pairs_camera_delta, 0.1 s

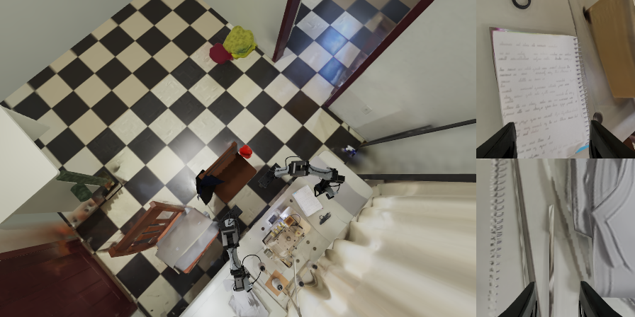R 52 830 1555, 32 60 74, -77 62 -16, 31. L 580 257 1622, -15 77 62, -82 26 -51, 51. Camera 1779, 0 -23 -97

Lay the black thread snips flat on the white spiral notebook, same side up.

R: position x=+0 y=+2 z=+6 rotation rx=+0.3 ry=-0.3 rz=+0.8 grip=+1 | L: position x=+12 y=+14 z=+9 rotation rx=+5.0 ry=+7.9 rz=+9.5 grip=+1
